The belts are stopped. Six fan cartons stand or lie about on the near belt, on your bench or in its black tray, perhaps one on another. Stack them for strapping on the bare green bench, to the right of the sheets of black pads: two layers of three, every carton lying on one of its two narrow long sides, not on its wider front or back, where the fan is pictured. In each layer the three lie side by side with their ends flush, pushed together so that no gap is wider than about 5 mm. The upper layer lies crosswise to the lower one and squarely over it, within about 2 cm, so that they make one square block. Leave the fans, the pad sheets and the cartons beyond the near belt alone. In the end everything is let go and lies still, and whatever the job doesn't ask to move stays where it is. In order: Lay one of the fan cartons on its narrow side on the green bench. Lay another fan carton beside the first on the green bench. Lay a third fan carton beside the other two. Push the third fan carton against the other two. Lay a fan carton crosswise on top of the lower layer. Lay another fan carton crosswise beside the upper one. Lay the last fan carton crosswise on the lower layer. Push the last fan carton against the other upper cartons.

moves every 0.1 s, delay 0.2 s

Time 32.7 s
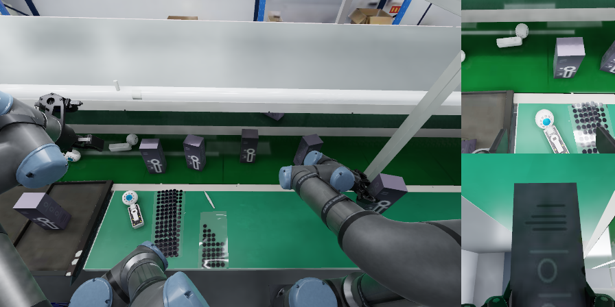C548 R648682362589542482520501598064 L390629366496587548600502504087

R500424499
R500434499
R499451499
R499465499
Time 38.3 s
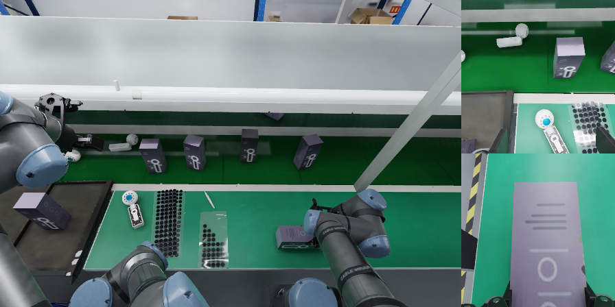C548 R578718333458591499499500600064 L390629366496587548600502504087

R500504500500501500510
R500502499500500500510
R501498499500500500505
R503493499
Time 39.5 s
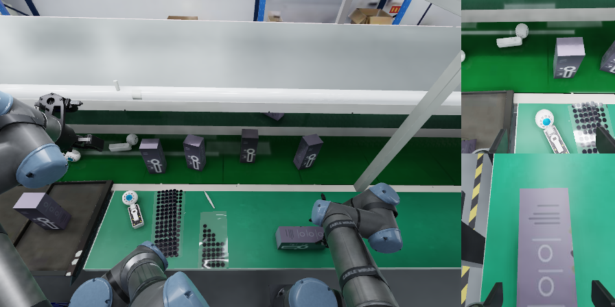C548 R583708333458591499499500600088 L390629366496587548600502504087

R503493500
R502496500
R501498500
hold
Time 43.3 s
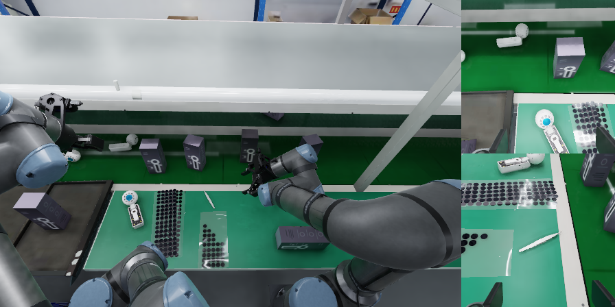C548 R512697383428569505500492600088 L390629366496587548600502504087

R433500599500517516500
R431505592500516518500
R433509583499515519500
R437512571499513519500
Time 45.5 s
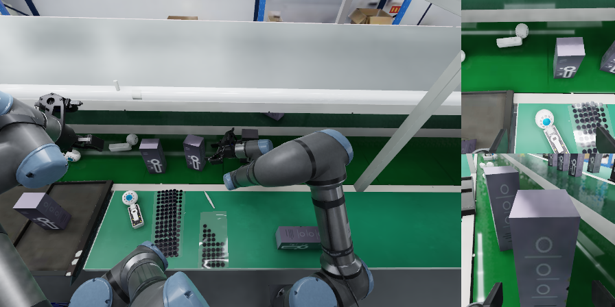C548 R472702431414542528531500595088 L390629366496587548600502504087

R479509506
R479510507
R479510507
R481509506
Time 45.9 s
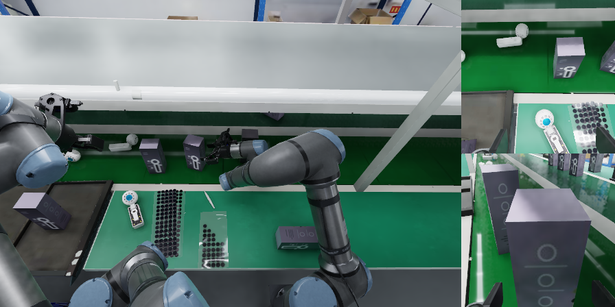C548 R467704432414542528531500595088 L390629366496587548600502504087

R484508505
R488506504500499500460
R491505503500499500460
R494503502500499500460
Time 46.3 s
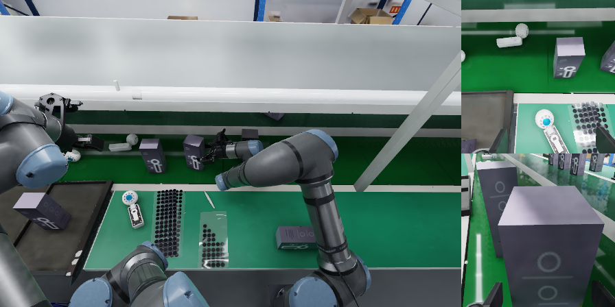C548 R462706434414542528531500595088 L390629366496587548600502504087

R496502501499500500460
R498501500499500500460
R499502500499500500460
R499502499500500500460
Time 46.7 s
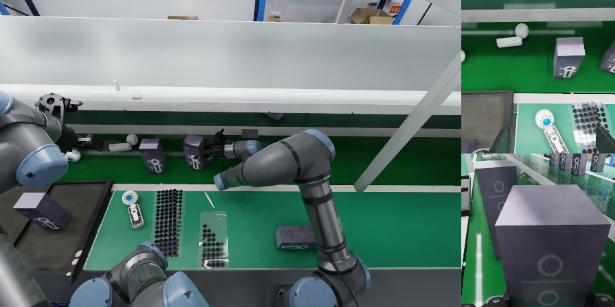C548 R461707434414542527530500595064 L390629366496587548600502504087

R500502499500500500460
R500496499
R500491499
R500479495
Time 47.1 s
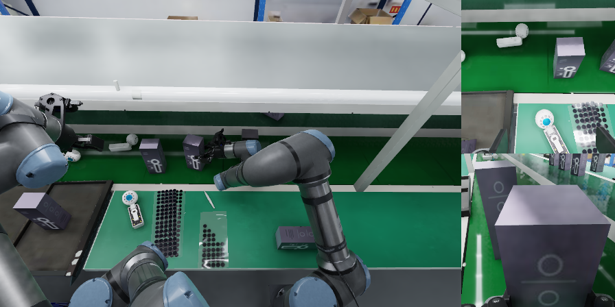C548 R460707434414542528530500595064 L390629366496587548600502504087

R500467491
R500455475
R500448459
R500445444
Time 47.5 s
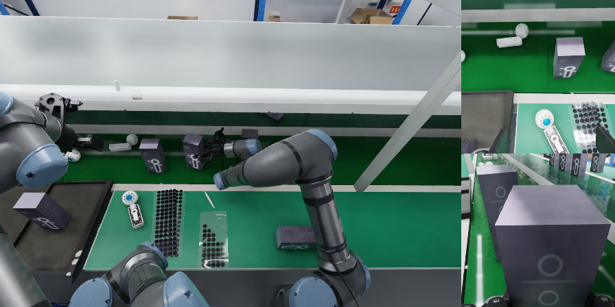C548 R460703433414542527530500595064 L390629366496587548600502504087

R500443435
R500443430
R500456445
R500456444
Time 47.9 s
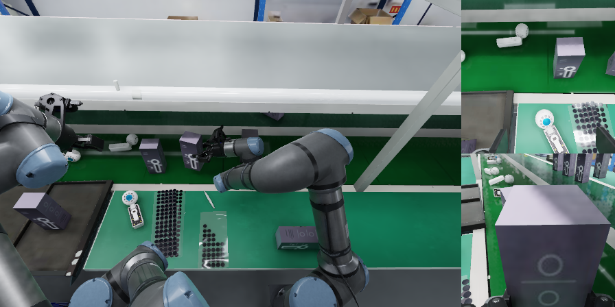C548 R460691422414542527530500595064 L390629366496587548600502504087

R501455443
R501451437
R501454441
R501458446
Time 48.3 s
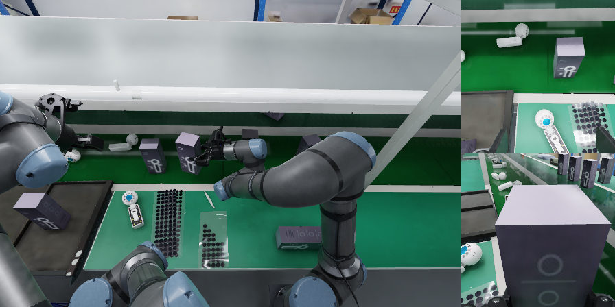C548 R460680408414542527530500595064 L390629366496587548600502504087

R501469459
R501478471
R501486482
R501492490
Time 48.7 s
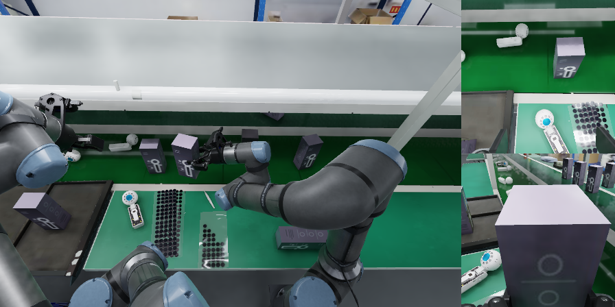C548 R461670395414542527530500595064 L390629366496587548600502504087

R500495494
R500497497
R500498498
hold
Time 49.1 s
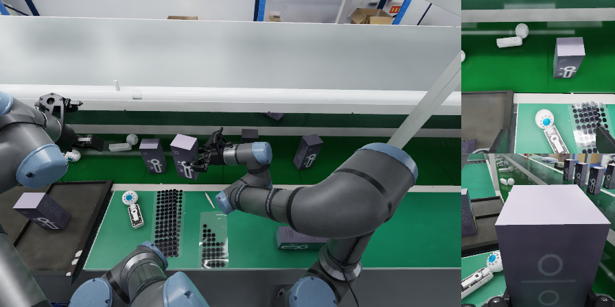C548 R461668392414542527530500595064 L390629366496587548600502504087

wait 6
R503501501498501500490
R509504505495503499490
R520509510489507499490
R534515516483513498490
R549521520476518498490
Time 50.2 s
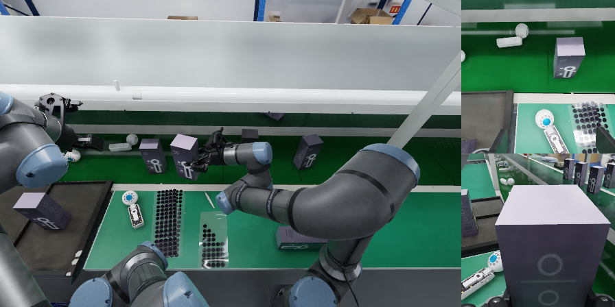C548 R461667392414543528531501595064 L390629366496587548600502504087

R564527523469524498490
R579532524462530498490
R592537522456536499490
R605541517452542499490
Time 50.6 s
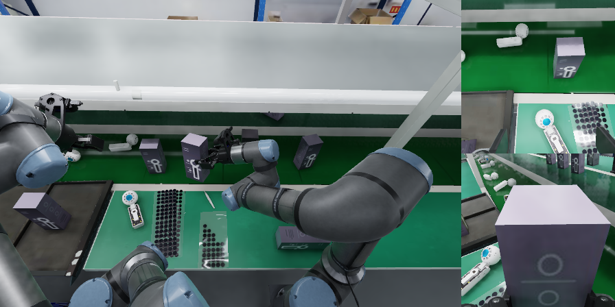C548 R472672396419550530544517588064 L390629366496587548600502504087

R615544510448547500490
R622546501446551501490
R595536497458540501490
R598536488458543502490
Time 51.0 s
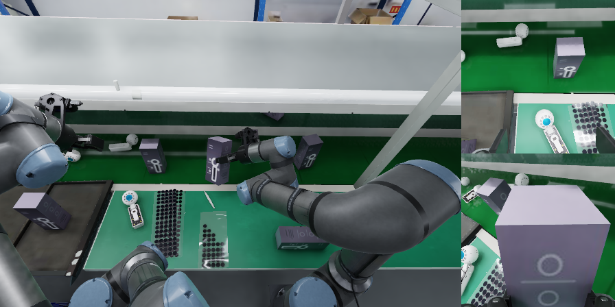C548 R495681401430564533569546557064 L390629366496587548600502504087

R601536478456546503490
R610539467452552503490
R615540456449557504490
R614539445448560504490
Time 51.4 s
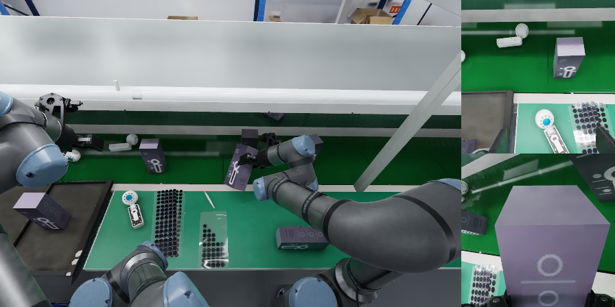C548 R520690400442575530580559508064 L390629366496587548600502504087

R586529454460547503490
R580526448461547503490
R574524443462546503490
R572523435461548503490
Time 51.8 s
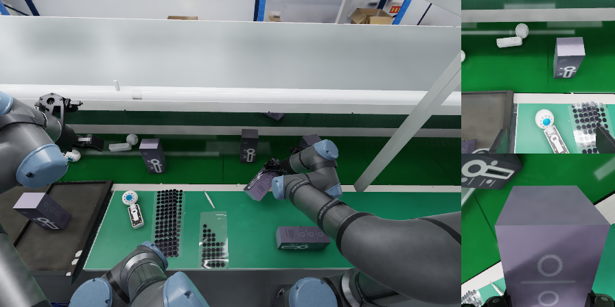C548 R546699389452585522569552449064 L390629366496587548600502504087

R568521430461549503490
R561518430463547503490
R551515434467543502490
R541512441471537502490
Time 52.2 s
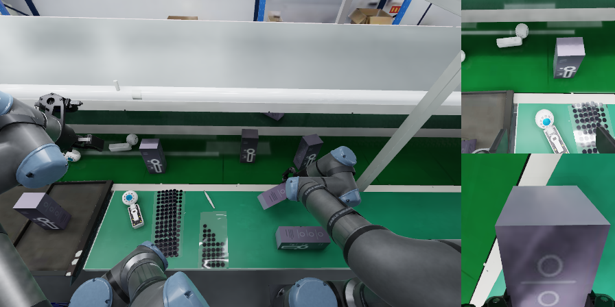C548 R564705375457590511541531414064 L390629366496587548600502504087

R531509451477530501490
R522506464483522501490
R514504477489514501490
R508502487494508501490
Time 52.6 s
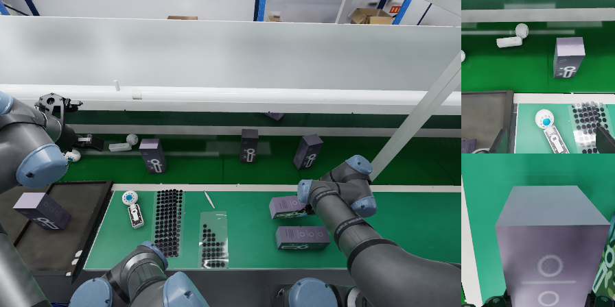C548 R574708361458591502510508401064 L390629366496587548600502504087

R504501493497504500490
R502501497
R501500498
hold
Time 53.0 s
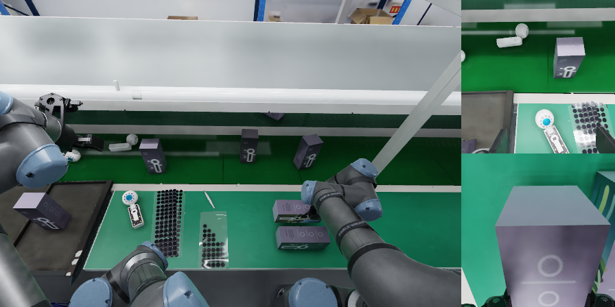C548 R577709357458591500502501400064 L390629366496587548600502504087

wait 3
R502506500
R503511500
R503516500
R503520500
R502521499
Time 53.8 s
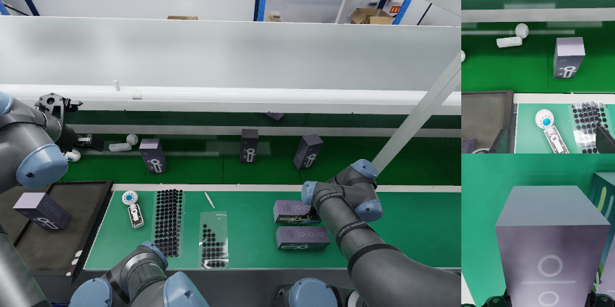C548 R577709356458591500501500400064 L390629366496587548600502504087

R501522499
R501520499
R501518499
R500515499
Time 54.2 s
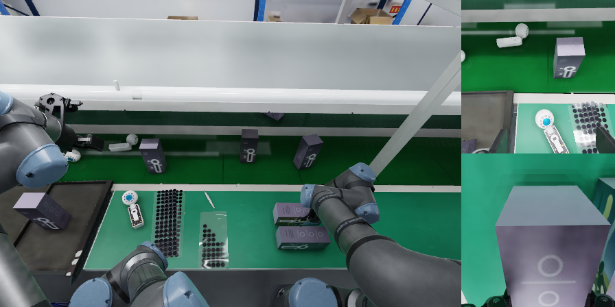C548 R578714356458591500501500400064 L390629366496587548600502504087

R500512499
R500509499500500500514
R500507499500500500510
R500505500500500500510
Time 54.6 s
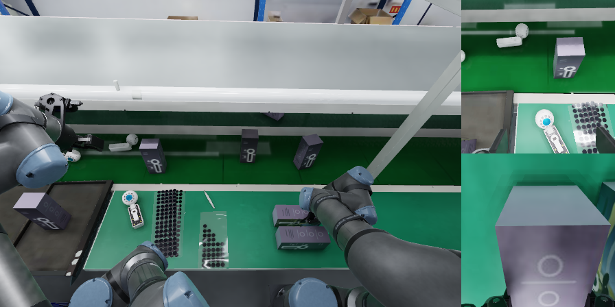C548 R578718356458591500501500400064 L390629366496587548600502504087

R500503500500500500510
R502498500500500500505
R504493500
R509483500
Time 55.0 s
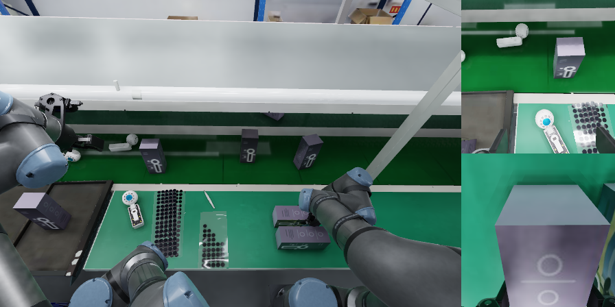C548 R578719356458591500501500400074 L390629366496587548600502504087

R513473501
R519460501500500500515
R524449501500500500515
R521455501500500500515
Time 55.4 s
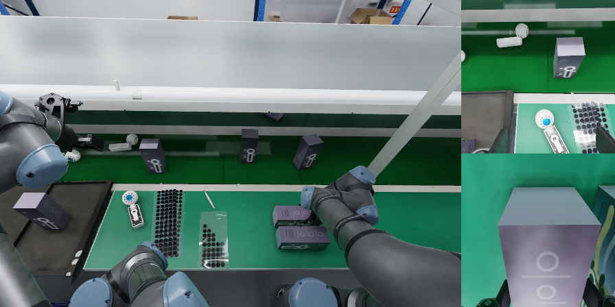C548 R580716356458591500501500400073 L390629366496587548600502504087

R517464500500500500514
R510477500
R506487500
R503493501
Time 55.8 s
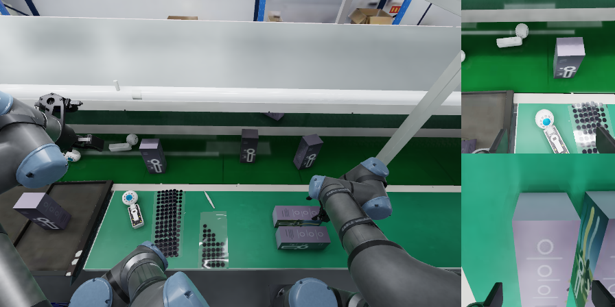C548 R585705356458591500501500400088 L390629366496587548600502504087

R502496501
R501498501
hold
hold
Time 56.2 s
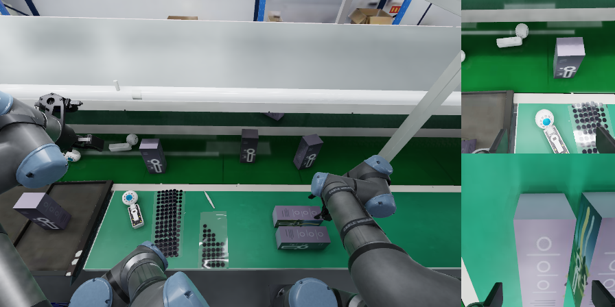C548 R586703356458591499501500400088 L390629366496587548600502504087

hold
R497499505502498501500
R487498516505491502500
R471496532511482503500
R449495549517470505500
R425493564524459508500
R400491573530449510500
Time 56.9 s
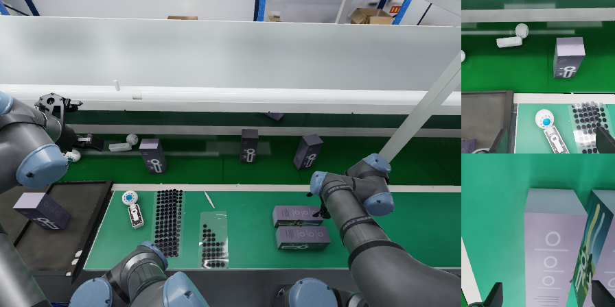C548 R583703359457590500507504400088 L390629366496587548600502504087

R416492558525458509500
R398491557529452510500
R382489552532447512500
R402491539526457510500
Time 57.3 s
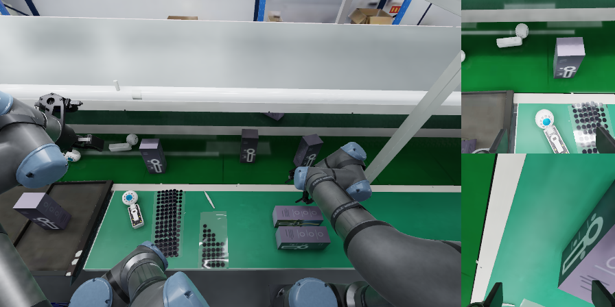C548 R564701374450587502540526412088 L390629366496587548600502504087

R385489534529452512500
R373488525531449514500
R397490517525459512500
R387489510527456514500
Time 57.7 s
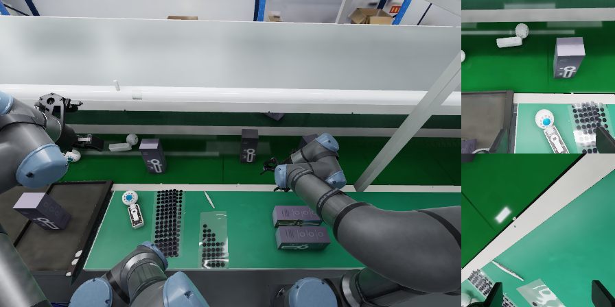C548 R538698385441581501566548443088 L390629366496587548600502504087

R385489501527456515500
R385489494527456515500
R395490489524460515500
R418492488519469512500
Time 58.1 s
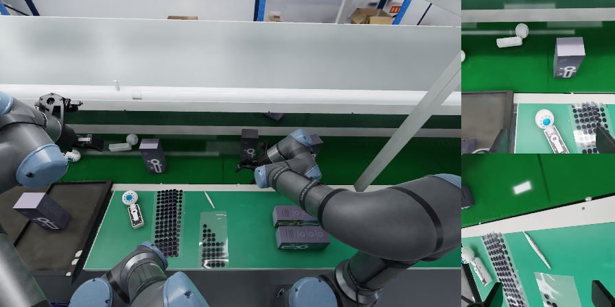C548 R511695387433574495574565482088 L390629366496587548600502504087

R445495490513480508500
R467497493507488505500
R483499496504494503500
R491500498502497501500
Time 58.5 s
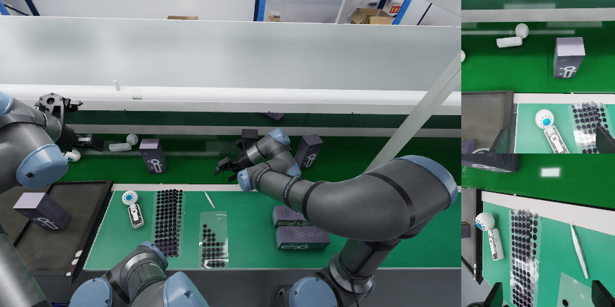C548 R490693385428568488567573514088 L390629366496587548600502504087

R495500499
R497501499
hold
hold
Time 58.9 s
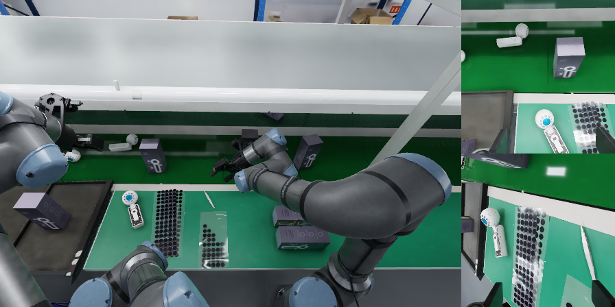C548 R487693384427567487565574518088 L390629366496587548600502504087

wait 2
R496500504501499501500
R488499514506495503500
R475497529513491505500
R458495546522485508500
R442495561531479511500
R427496572539474513500
